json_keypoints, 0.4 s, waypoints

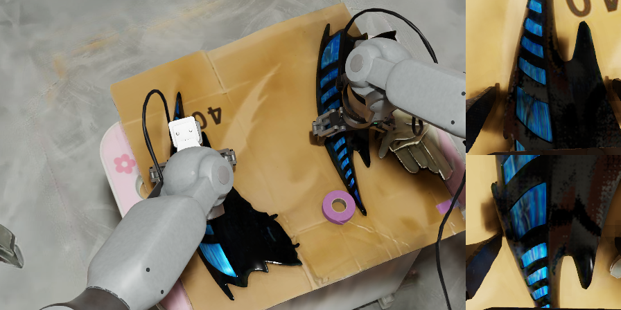R 600 -357 26, 7 -4 -100, -31 -95 2, 100. L 670 -74 22, 46 -11 -88, -18 -98 3, 100. Camera 104 86 1271, 40 -17 -90, -39 -92 0
{"right": {"points": [591.9, -352.2, 145.9, 618.5, -300.0, 25.3, 581.2, -413.5, 27.1]}, "left": {"points": [615.7, -60.3, 128.4, 659.8, -132.8, 24.3, 680.9, -14.3, 20.4]}}

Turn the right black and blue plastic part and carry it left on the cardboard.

{"right": {"points": [592.9, -350.7, 136.4, 619.6, -298.0, 15.8, 582.0, -412.4, 17.6]}, "left": {"points": [615.6, -61.9, 119.7, 659.5, -133.9, 15.4, 681.1, -16.1, 11.9]}}
